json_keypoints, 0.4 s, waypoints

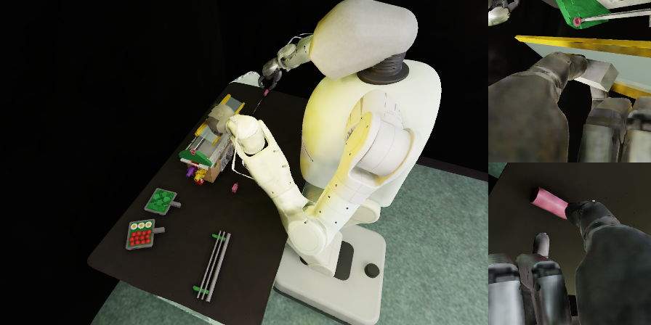R 457 -544 42, 5 15 -99, -99 11 -4, 31, tips -33 -77 200, -29 -112 199, -15 -76 100, 4 -80 92, 22 -87 79. L 462 28 269, 26 -65 -71, 95 5 31, 12, tips -30 94 190, -30 113 190, -12 79 98, 5 80 91, 24 86 80. Camera 148 690 863, 22 -61 -76, -94 -34 0
{"right": {"points": [450.1, -562.2, 160.9, 481.7, -546.8, 43.4, 431.4, -541.3, 41.5], "thumb": [-32.6, -76.6, 199.9], "index": [-28.5, -112.1, 199.2], "middle": [-15.5, -75.8, 99.6], "ring": [3.7, -80.2, 92.2], "little": [22.1, -87.1, 79.2]}, "left": {"points": [430.8, 106.1, 354.4, 477.4, 28.6, 274.0, 446.9, 27.1, 264.2], "thumb": [-29.6, 93.7, 190.2], "index": [-29.9, 113.2, 190.3], "middle": [-12.2, 79.2, 97.7], "ring": [5.3, 80.2, 91.3], "little": [24.5, 85.7, 80.5]}}

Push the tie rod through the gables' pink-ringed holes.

{"right": {"points": [450.8, -558.6, 132.1, 483.6, -543.0, 14.6, 430.5, -537.4, 12.7], "thumb": [-32.5, -76.9, 199.8], "index": [-28.4, -111.9, 199.1], "little": [22.0, -87.3, 79.1]}, "left": {"points": [430.7, 106.2, 354.4, 471.6, 28.3, 272.1, 452.6, 27.3, 266.0], "thumb": [-29.8, 93.3, 190.4], "index": [-29.8, 113.2, 190.3], "middle": [-12.3, 79.3, 97.6], "ring": [5.3, 80.3, 91.1]}}
